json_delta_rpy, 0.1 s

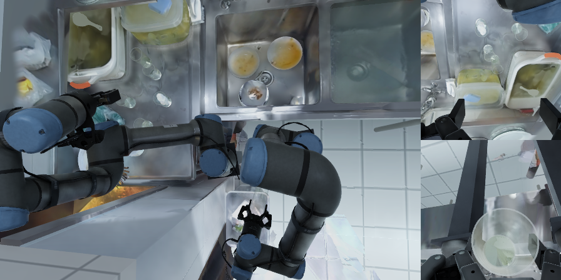R -214 40 465, 61 -30 -73, 42 91 -2, 65. L 253 413 955, 45 12 -88, 0 99 14, 88. Camera 13 -7 1575, 8 19 -98, -16 -97 -20

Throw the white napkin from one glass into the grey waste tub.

{"right": {"position": {"x": 13.5, "y": -2.5, "z": 19.9}, "rotation": {"roll": 1.1, "pitch": 3.4, "yaw": -1.1}, "grip": 0.28}}
